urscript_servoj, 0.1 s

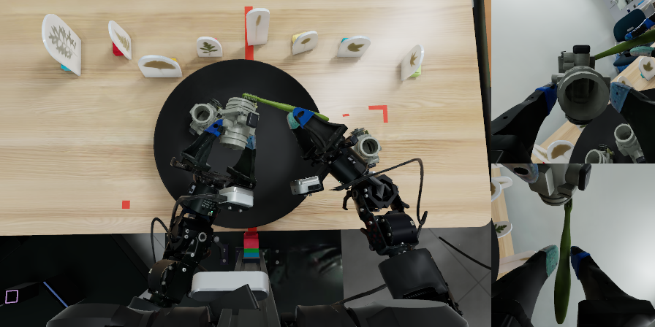R joints -6 29 -19 80 -45 -29 43, 301 -79 237, 67 70 23, -3 -28 96, 13. L joints 23 -8 21 97 37 17 -26, 274 20 246, 88 -42 22, -21 -75 -62, 59. Camera 146 1 850, 12 1 -99, -2 -100 -1
servoj([-0.1085, 0.5041, -0.3248, 1.3977, -0.7793, -0.5079, 0.7566]) # right
rq_move(219) # right
servoj([0.4051, -0.1341, 0.3679, 1.6967, 0.6535, 0.2946, -0.4519]) # left
rq_move(96) # left

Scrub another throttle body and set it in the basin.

servoj([-0.0993, 0.4414, -0.2710, 1.2850, -0.8068, -0.5334, 0.8559]) # right
rq_move(255) # right
servoj([0.4047, -0.1334, 0.3663, 1.6954, 0.6493, 0.2940, -0.4506]) # left
rq_move(206) # left
